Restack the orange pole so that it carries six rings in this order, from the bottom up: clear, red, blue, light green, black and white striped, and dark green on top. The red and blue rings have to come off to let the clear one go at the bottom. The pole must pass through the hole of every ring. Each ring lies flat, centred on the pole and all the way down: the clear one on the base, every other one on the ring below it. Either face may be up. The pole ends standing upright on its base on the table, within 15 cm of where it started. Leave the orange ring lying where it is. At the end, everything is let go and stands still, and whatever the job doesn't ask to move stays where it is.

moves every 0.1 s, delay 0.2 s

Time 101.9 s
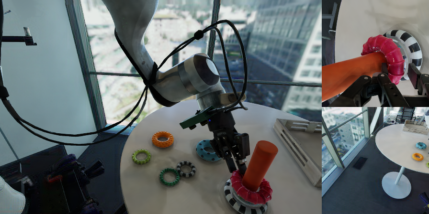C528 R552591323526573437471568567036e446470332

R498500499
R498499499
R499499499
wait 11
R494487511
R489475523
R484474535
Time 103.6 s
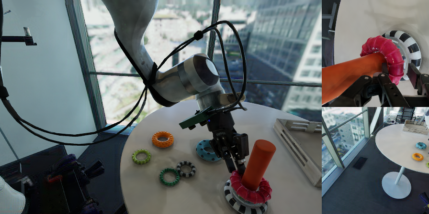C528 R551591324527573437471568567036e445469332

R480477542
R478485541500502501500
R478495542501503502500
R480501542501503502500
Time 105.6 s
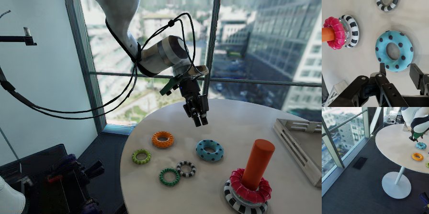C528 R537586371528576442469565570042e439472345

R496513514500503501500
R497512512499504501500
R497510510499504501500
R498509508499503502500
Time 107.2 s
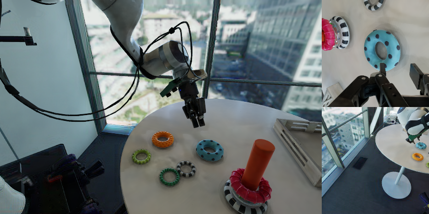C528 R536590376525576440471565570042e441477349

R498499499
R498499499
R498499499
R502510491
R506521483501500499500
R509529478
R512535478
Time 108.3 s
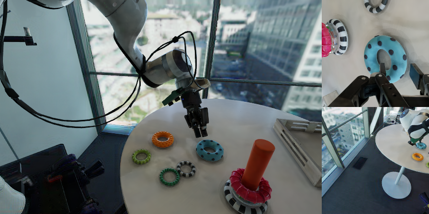C528 R538599367523576440470565570042e443479349

R506508501502498497500
R506509500502498497500
R506512499502498497500
R507514497502498497500
R507515496502499497500
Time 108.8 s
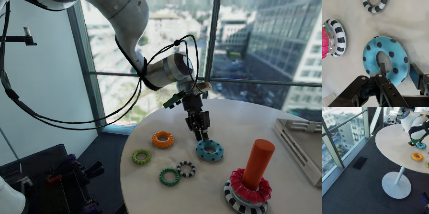C528 R538600367523577440470564570042e444480348

R507515495502499497500
R507513497502499497500
R507510499502499497500
R506508500502498497500
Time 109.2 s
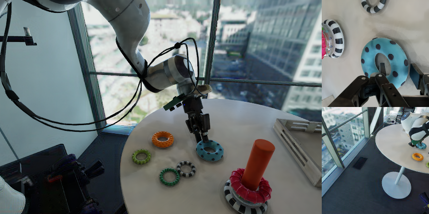C528 R539602366522577440470564570042e445480349

R506507501502498496500
R506507501502498496500
R506507500502499496500
R504506499501499497460
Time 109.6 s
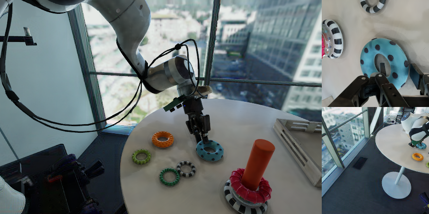C528 R539603365523577440470564571042e445481348

R502505500501500499460
R500504500501500500463
R500503501501500500471
R499503502501500500471
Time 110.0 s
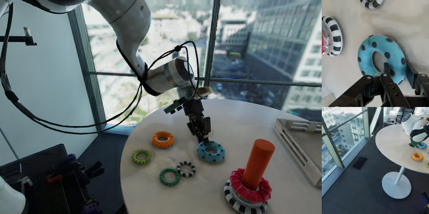C528 R540604365526576441471564571030e445481348

R499503502501500500471
R499503502
R499503502
R498502502
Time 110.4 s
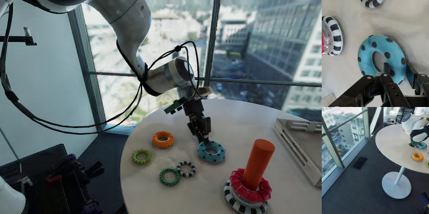C528 R541604365526576441471565571030e445481348

R498502502
R497500504500500501490
R495498506
R495479506
R495461505
R496439499497500501490
R496420490495501501490
R494410483493501501490
R491430485494500501490
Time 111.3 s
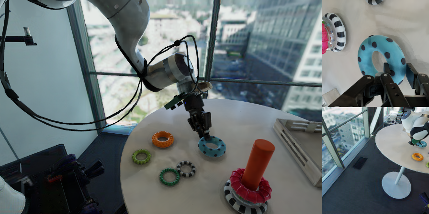C528 R542594367527576441472565571030e443477346

R489431483493500501490
R489432476491500501490
R492425470489500500490
R498427457488500499490
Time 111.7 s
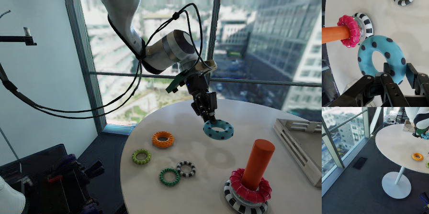C528 R543577364528574439474567569030e439469343

R502431445488500499490
R504449440489500500490
R504465441490500500490
R503477446492500501490
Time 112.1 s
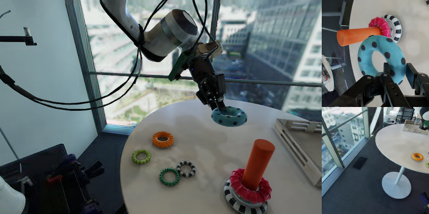C528 R546558351531567432477574563030e434463338

R501484460494499501490
R502487468495499502490
R502487473496498501490
R502487476497498501490
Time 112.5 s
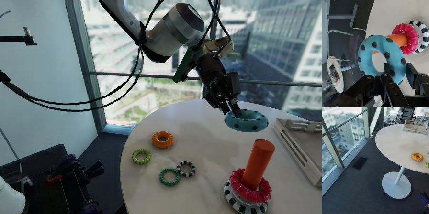C528 R548555339531563428478578559030e433460334

R502487478497498501490
R501486480497499501490
R500486483
R500487485
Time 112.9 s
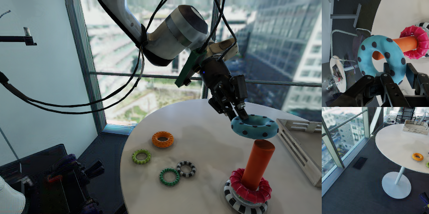C528 R549555332531560427478580556030e434460333

R500487486
R500487486
R501486486
R500486489
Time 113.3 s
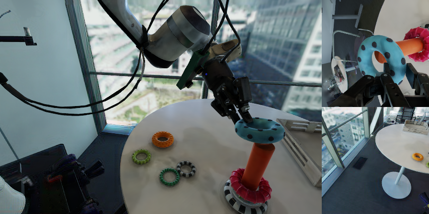C528 R550556329531560426479580556030e434459332

R499486492
R498486494
R497487495
R497488496
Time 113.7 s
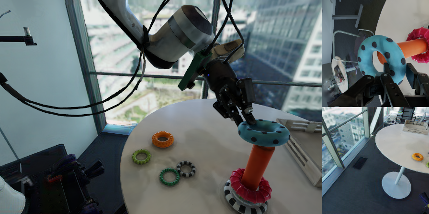C528 R551555327531560426479580556030e434459331

R497491498
R497495500
R497499501
R498501501
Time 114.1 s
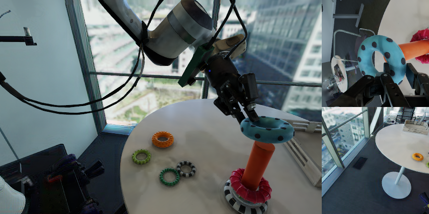C528 R551552326532560426477580555030e432458330

R499502500
hold
hold
hold
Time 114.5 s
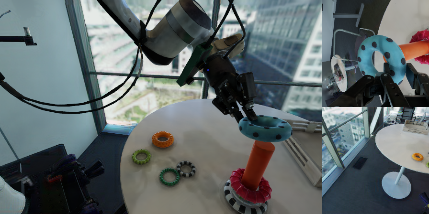C528 R550552326532560426476580555030e432457330

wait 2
R502506498
R503511497
R504516495
R506519494
R508519493
R510517493503500500490
R509515496511500502490
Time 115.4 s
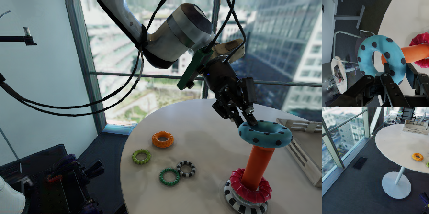C528 R550555324530559425476581554030e433458331

R508514499518500505490
R505516501518499506490
R504517503515499505490
R502522506510499503490
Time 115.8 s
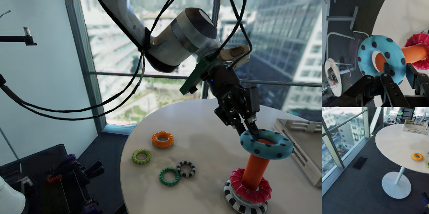C528 R551560322528565429475576560030e435459330

R500530508507499501490
R500540509506499501490
R501546508505499500490
R502545506504500499490
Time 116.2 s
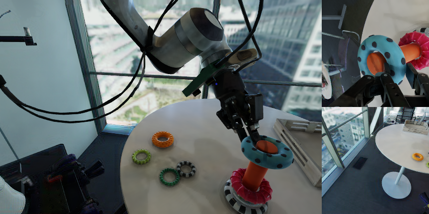C528 R552565322527571435472570565030e436460329

R503537505504500499490
R504529503503500499490
R505523503503500499490
R505519502
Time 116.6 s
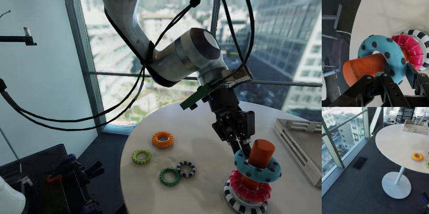C528 R551575323526572436471569566030e439463330

R506517503
R506516503
R506516503
R506515502
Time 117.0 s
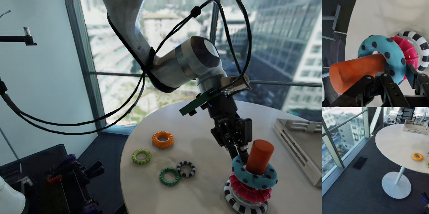C528 R550580323525572436471569566030e441465331

R506515502
R506513502
R506510502
R507507502
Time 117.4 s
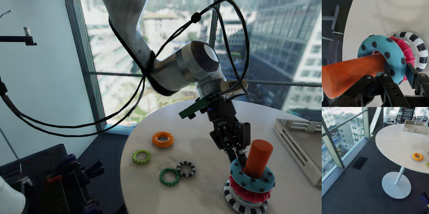C528 R550583323525573436471569567030e442465332

R507506502
R507505502
R506505502
R504504502
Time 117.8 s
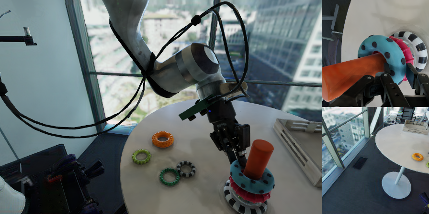C528 R551584323526573437471568567030e442466332

R503502502500500500514
R502500502500500500510
R502499502499500500510
hold
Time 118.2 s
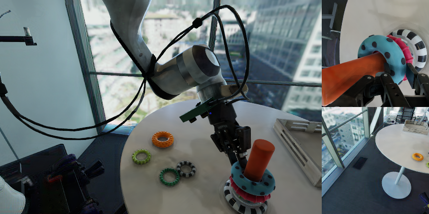C528 R551585323526573437472568568033e443466331

hold
R499499498
R498499498
R498499498
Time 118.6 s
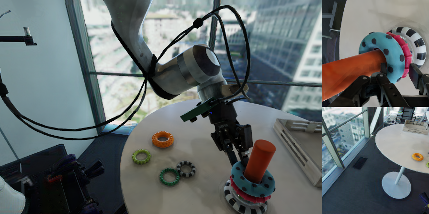C528 R552585324527573438472568568040e443467332

R498499498
R498499498
R499499499
hold
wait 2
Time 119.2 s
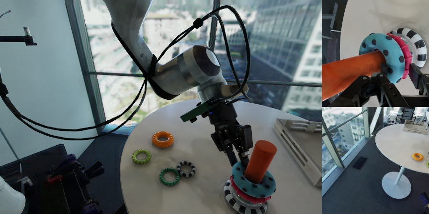C528 R552585323526573437472568567040e443467332

hold
R492486513500498501500
R485473526499497502500
R473473530495491506500
R462476530492485510500
R455487522490481513500
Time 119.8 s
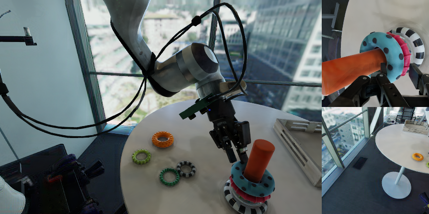C528 R551583327527572436471569566040e442466332

R451497514489479514500
R451502508489479515500
R451503506488478516500
R451502506488478516540
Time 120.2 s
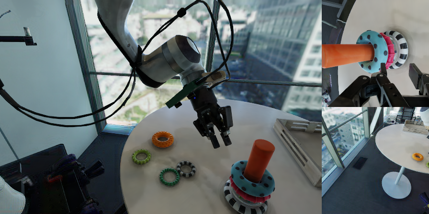C528 R541579336531568433453572551040e436462334

R451501507488478516540
R451500508488478515538
R451500508489478515529
R451500508489478516520
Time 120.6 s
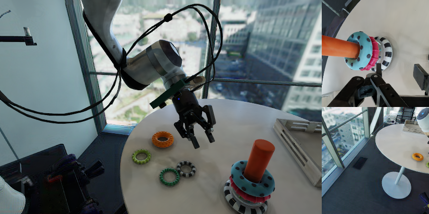C528 R530582340535564432434569530057e432460335

R452500507488478516511
R452500507488478516500
R453500507488478515500
R453500507488478515500
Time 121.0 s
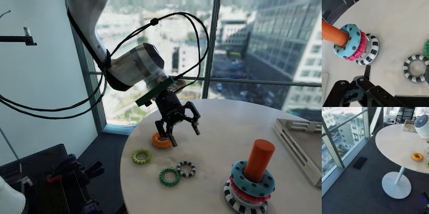C528 R518583344541561432420560506081e427457336

R453500506488477515500
R453500506488477516500
R453500506487478516500
R453500506487478515500
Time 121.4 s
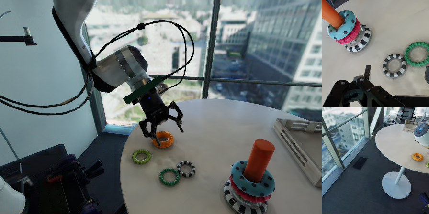C528 R507585349547558434414548481081e423455336

R454500506487478515500
R454501506488478515500
R456501505488478515500
R467499501491484511500
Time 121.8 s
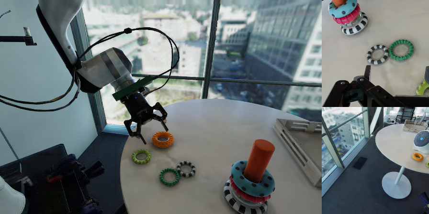C528 R495587354553557437415531457081e418453336

R470498500492485510500
R473498500492486510500
R473498500493487510500
R477498499495490508500
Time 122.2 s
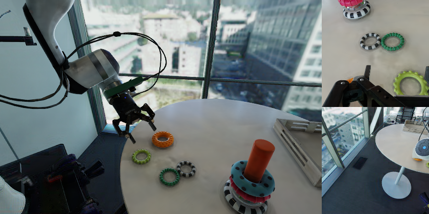C528 R485588357557557441422515439081e414452336

R481501497496492507500
R485504494497493506500
R487507493497494505500
R488508494497494505500
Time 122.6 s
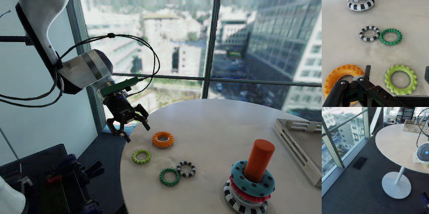C528 R481589358559557443427508432081e413451336

R488510495498494506500
R488512496498494506500
R489513497498494506500
R490512498500496505500
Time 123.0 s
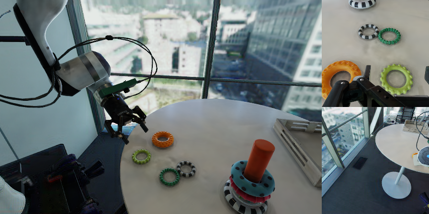C528 R480590357561556444430503428081e413451336

R491510498501497505500
R491509498501498505500
R492507498501498504500
R492507498501498504500
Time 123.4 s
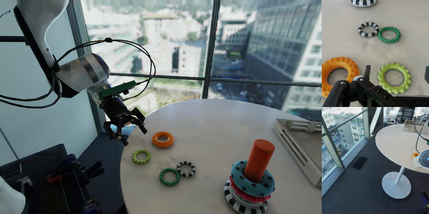C528 R479591357561556444432501427081e413452337

R493506498501499503500
R496503498
R498500499
hold
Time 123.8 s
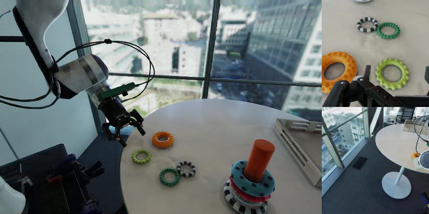C528 R478593357560558445433500426081e413452337

R501498499
R501497499
R501498499
R500498499
hold
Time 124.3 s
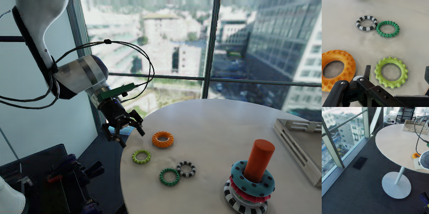C528 R477593357560558445433500426081e413452337

hold
hold
hold
hold
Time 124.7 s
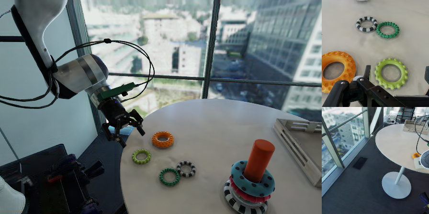C528 R477593357560558446433500426081e413451337

hold
R506512495
R513523490
R517531487
R519537486
R515534489
R513528494
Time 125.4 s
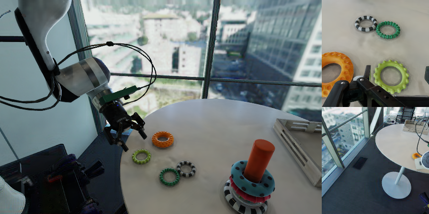C528 R480597353560559446434499425081e415453338

R511520500
R509514504
R508512505
R507512505
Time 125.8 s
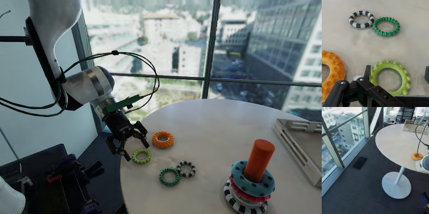C528 R481602350560559445433498426081e419456341

R507513504
R507515504
R507516504
R507517504
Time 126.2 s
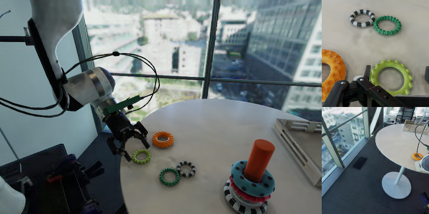C528 R482603351560559445433498425081e420456342

R507515503
R507513503
R507511503
R507509504
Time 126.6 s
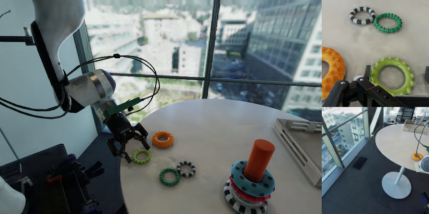C528 R482605351560559445433498426081e420457343

R506509504
R505508503
R503507502501500500468
R501504501501500500468
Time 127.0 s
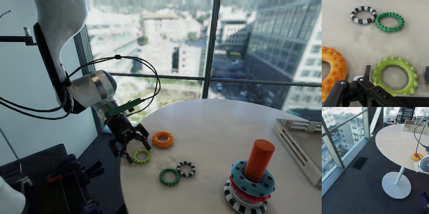C528 R483606351560558445433499426081e421458343

R499502501501500501471
R496502500501500501481
R496503500501500501484
R496503500501500501484
